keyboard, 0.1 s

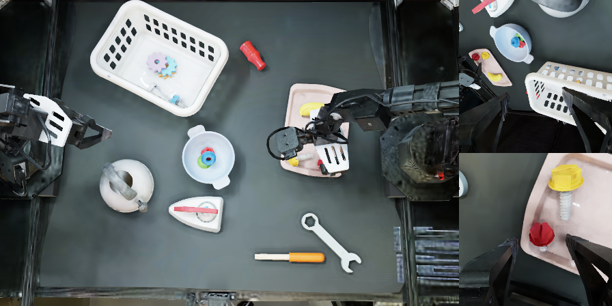R 210 955 189, 4 96 -26, -16 26 95, 54. L -249 745 208, 51 86 1, -76 45 48, 60. Camera 998, -1 98 21, 100 1 0

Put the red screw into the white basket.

R> f2 x3
